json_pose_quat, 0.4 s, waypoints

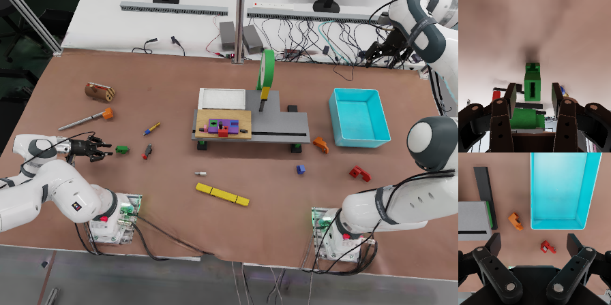R 549 -569 427, -8 -1 -100, 3 -100 0, 87. L 280 603 64, 30 -66 -69, 91 42 0, 43. Camera -163 -22 1113, 41 2 -91, 7 -100 1
{"right": {"position": [0.549, -0.569, 0.427], "rotation": [0.002, 0.999, 0.013, -0.041], "gripper": 0.087}, "left": {"position": [0.280, 0.603, 0.064], "rotation": [0.331, 0.495, 0.774, -0.213], "gripper": 0.043}}

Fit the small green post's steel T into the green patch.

{"right": {"gripper": 0.088}, "left": {"position": [0.287, 0.582, 0.046], "rotation": [0.334, 0.496, 0.773, -0.212], "gripper": 0.042}}
